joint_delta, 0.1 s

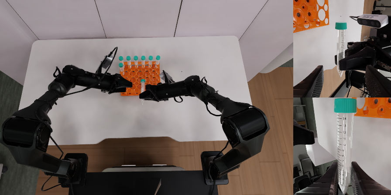R joints 20 104 -55 79 53 -33, 285 -6 154, -1 85 -52, -4 -52 -85, 16. L joints -9 102 -61 -68 65 29, 314 65 198, -1 -86 -52, 1 -52 86, 52. Camera 34 -9 921, 30 -1 -95, -2 -100 1

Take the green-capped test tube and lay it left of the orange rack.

R502497493499499500485 L499502497497503502499
